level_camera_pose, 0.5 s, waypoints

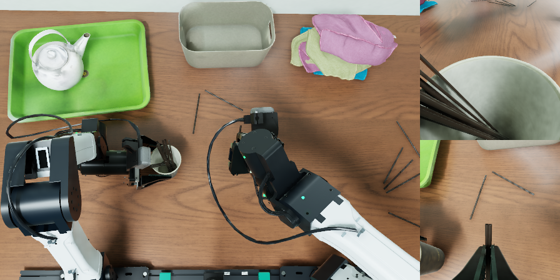R 90 712 251, -25 66 71, 96 23 13, 3. L -81 840 230, 97 23 7, 7 0 -100, 66. Camera 904, 3 94 33, 100 -3 0
R522678313475566571596523513003 L480710308597523507507500400066

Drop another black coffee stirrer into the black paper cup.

R501672311461550577592516536000 L480710307597523507507500400065
